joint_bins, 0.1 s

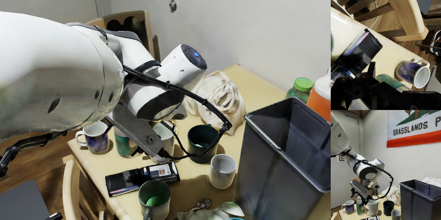R joints -77 34 80 -130 -8 116 -17, 428 97 200, -35 40 -84, -38 76 52, 84. Camera 208 -417 782, 44 62 -65, 81 -58 0

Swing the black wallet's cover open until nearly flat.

128 128 128 128 128 128 128 255
